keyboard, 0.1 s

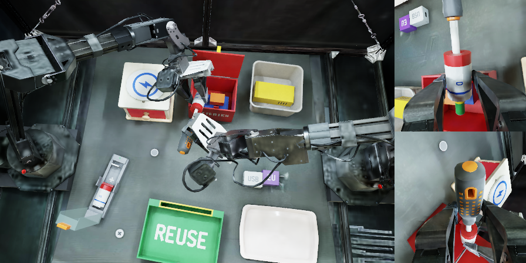R -9 744 230, -60 74 31, -61 -67 42, 29. L 14 782 342, 34 76 -55, -88 47 10, 32. Camera 923, 1 95 30, 100 -1 0

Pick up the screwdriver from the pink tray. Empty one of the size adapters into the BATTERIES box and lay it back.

R> d1 w2 x14 L> x12
